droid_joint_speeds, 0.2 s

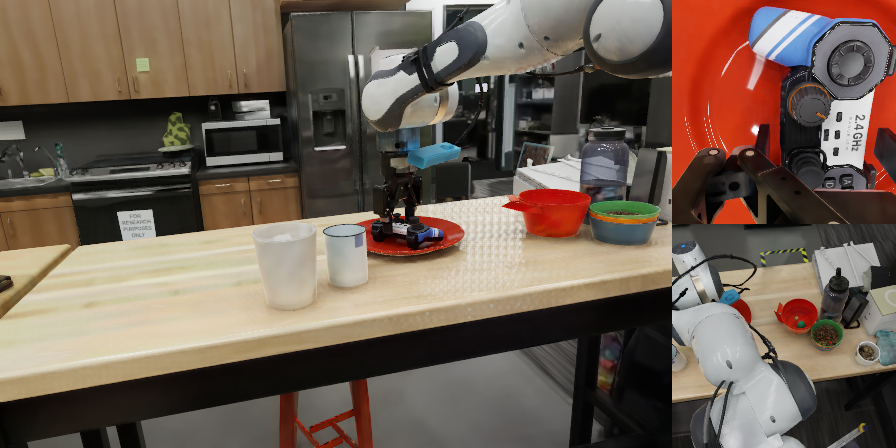R joints 1 30 -5 -81 3 113 -16, 712 -26 36, 2 0 -100, -20 98 -1, 76. Camera 3 605 314, 80 -53 -27, -57 -82 -7

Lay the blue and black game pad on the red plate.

[0.01, -0.19, -0.01, 0.14, -0.01, -0.34, 0.01, 0.14]
